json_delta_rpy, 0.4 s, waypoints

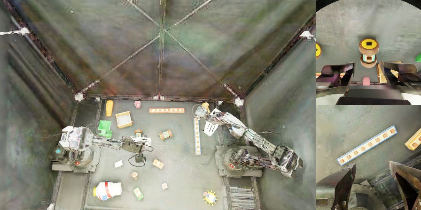R 158 -266 224, 18 21 -96, 89 -46 7, 51. L 114 125 83, 48 10 -87, -15 99 3, 48. Camera -219 11 1244, 44 0 -90, 3 -100 2

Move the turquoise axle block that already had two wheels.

{"right": {"position": {"x": 0.0, "y": 0.1, "z": -0.1}, "grip": 1.00}, "left": {"position": {"x": 4.0, "y": 3.9, "z": -4.9}, "rotation": {"roll": 0.8, "pitch": -0.2, "yaw": 0.4}, "grip": 0.95}}
